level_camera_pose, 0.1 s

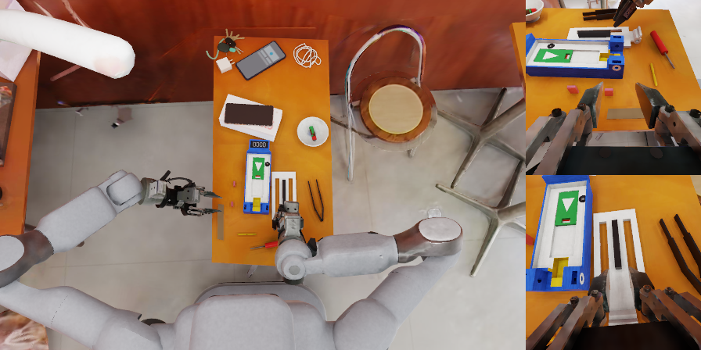R 66 1341 244, -3 81 59, 100 2 3, 25. L -138 1301 248, 81 59 -2, -2 0 -100, 39. Camera 1391, 0 97 25, 100 0 0
R517835311497581559600502503025 L465825312581559498498500400039

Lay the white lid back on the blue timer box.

R517835313500580560600500500025 L465825312581559498498499400040
